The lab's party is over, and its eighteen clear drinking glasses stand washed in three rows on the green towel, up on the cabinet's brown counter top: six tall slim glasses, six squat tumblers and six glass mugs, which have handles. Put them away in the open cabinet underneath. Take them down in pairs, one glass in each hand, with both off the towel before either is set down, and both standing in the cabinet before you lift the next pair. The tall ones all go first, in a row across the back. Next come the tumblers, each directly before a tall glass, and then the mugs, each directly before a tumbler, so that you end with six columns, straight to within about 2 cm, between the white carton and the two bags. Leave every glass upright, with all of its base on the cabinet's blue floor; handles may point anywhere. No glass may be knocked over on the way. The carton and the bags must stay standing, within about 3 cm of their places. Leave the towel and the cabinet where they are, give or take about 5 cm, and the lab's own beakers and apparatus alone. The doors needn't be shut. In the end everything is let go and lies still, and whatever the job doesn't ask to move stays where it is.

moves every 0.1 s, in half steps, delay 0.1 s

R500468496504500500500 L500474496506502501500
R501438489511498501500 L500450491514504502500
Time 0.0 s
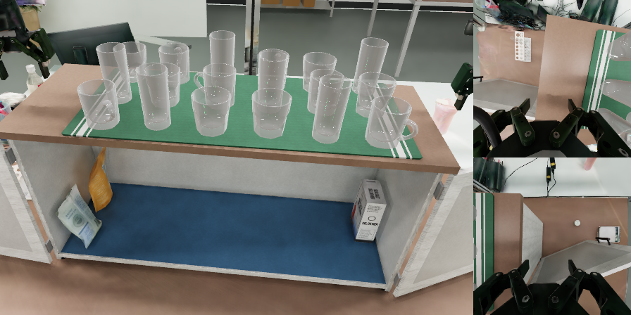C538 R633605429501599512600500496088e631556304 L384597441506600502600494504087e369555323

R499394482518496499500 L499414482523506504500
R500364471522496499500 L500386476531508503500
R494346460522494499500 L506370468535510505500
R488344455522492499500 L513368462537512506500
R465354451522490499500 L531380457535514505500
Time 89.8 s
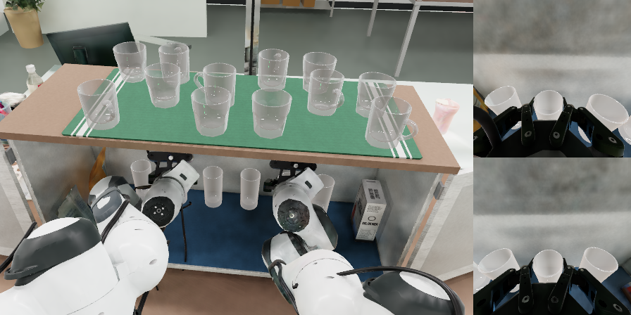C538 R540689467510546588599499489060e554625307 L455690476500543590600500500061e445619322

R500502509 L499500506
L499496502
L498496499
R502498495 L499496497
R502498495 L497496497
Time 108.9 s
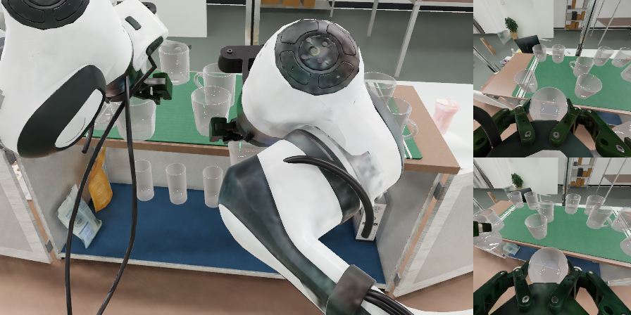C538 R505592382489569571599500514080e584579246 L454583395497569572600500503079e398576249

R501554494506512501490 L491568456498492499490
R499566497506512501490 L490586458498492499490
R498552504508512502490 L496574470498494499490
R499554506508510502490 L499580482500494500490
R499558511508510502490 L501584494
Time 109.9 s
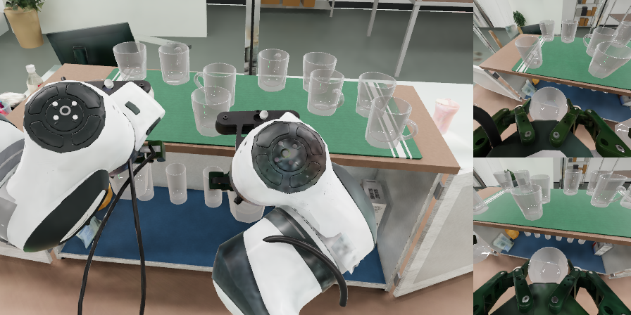C538 R505616379493570571600500509080e582586240 L450609385491570571599500512079e395587237

R499552517507510499490 L509578509
R499554522509510500490 L507582510
R497558525509510500490 L509584509502500501490
R498568528509512500490 L508594510
R499554526509512500490 L509578509
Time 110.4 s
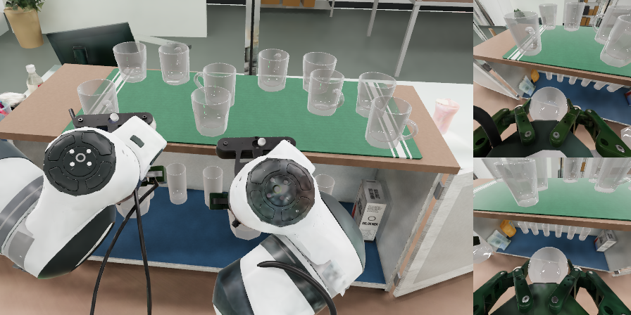C538 R505628380495570571600500507080e580588239 L448624387490570571599500513079e396588237

R500554529509510500490 L510582511502500501490
R498558528509510500490 L511586514
R498566528509510500490 L512598517500500500490
R497554525509510500490 L513582515
R497556530509510500490 L512586517498500499490
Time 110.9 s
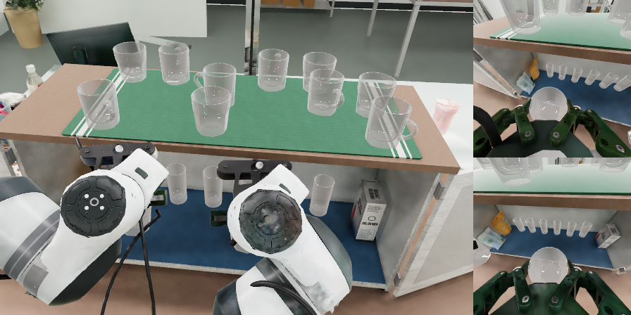C538 R506640382497570571600500504080e577592239 L447638389489568572599500515079e399590236

R498558534509510500490 L513590519
R496568538509510500490 L515604520495502498490
R495554535509508500490 L517590516495502498490
R497556540509508500490 L516592523493502497490
R495556544506508501490 L515592529494502495490
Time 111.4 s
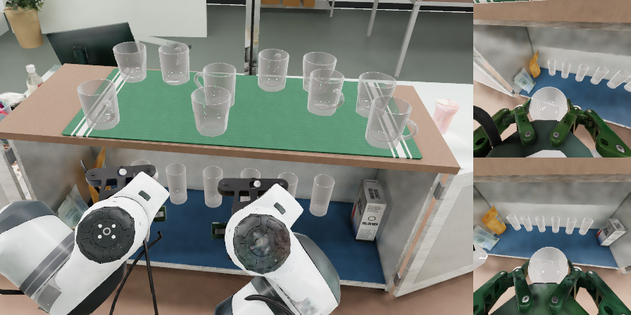C538 R506652385499569572600500501080e573595241 L444652392486567573598501518079e405591239

R495564550506508501490 L513602534494502495490
R493552543506508501490 L514586526493502497490
R492552551506508501490 L512584532493504497490
R488552554506508501490 L513580539492504494490
R483556561506506501490 L511586547493504492490
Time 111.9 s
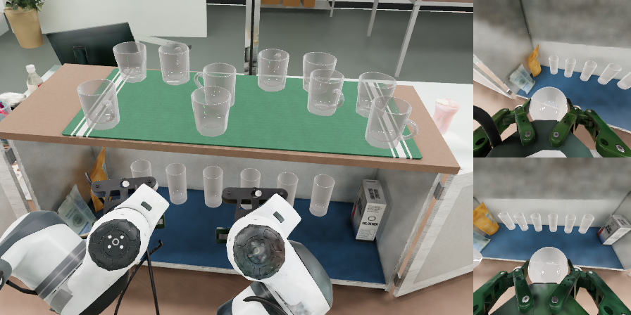C538 R509662391502569572600499498080e568599246 L441664399484566573598502519079e414589247

R480544553505506502490 L516572536492504494490
R479544561505506502490 L516568542490504493490
R479546570505506502490 L519562550491506491490
R478550573504506502490 L523558555493508492490
R479552585504506502490 L520556566491508491490
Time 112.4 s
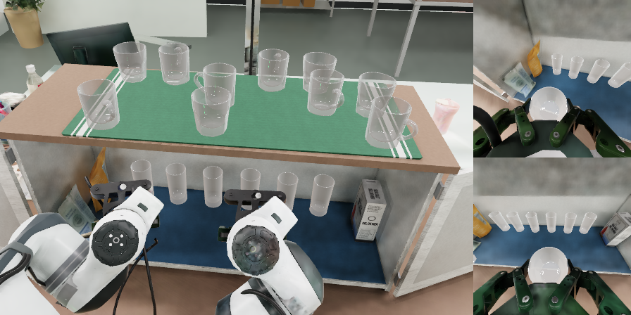C538 R510670400504569573600499496080e562602253 L435674409482566573598502522079e423587260

R479550594504504502490 L520550573490508493490
R478544591 L523542570491510491490
R477542593504502502490 L526536573491510491490
R476540595 L527534576493512492490
R474536587 L531530571493512492490
